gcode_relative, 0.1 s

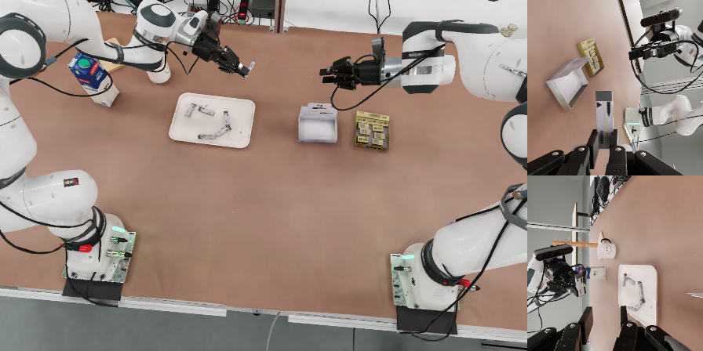R 521 -157 262, 17 90 -40, 3 -41 -91, 35. L 517 103 255, -33 -89 -31, -29 -22 93, 16. Camera -210 -8 1085, 41 2 -91, 9 -100 2

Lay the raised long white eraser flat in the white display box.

T1 G91 G1 X3.9 Y12.7 Z4.1 A2.4 B-1.2 C-0.7 S35.4
T2 G91 G1 X4.0 Y-8.1 Z5.1 A-2.3 B0.2 C1.4 S0.0
